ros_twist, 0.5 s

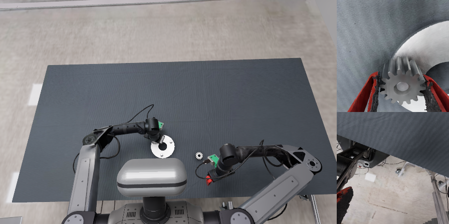R 162 -271 182, -29 2 -96, 34 -93 -13, 97. L 405 36 31, 0 1 -100, -43 -90 -1, 42. Camera 74 -44 1205, 40 0 -92, -3 -100 -1

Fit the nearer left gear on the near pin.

right_twist: {linear: {x: 0.000, y: 0.000, z: 0.000}, angular: {x: 0.00, y: 0.00, z: 0.00}}
right_gripper: {position: 0.097}
left_twist: {linear: {x: 0.005, y: -0.001, z: -0.002}, angular: {x: 0.01, y: -0.01, z: 0.01}}
left_gripper: {position: 0.055}
